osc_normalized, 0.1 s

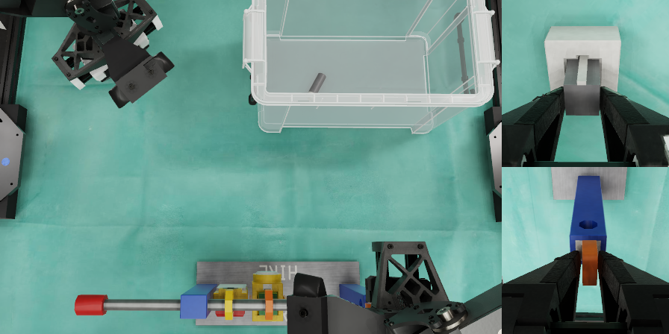R -202 -147 177, -1 0 -100, 100 0 -1, 9. L 153 207 62, 3 -1 -100, -64 77 -2, 23. Camera -132 2 687, 19 1 -98, 1 -100 -1

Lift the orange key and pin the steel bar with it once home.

[0.000, 0.000, 0.000, 0.000, 0.000, 0.000, 1.00, -0.001, -0.002, 0.003, 0.000, 0.000, 0.000, 0.61]
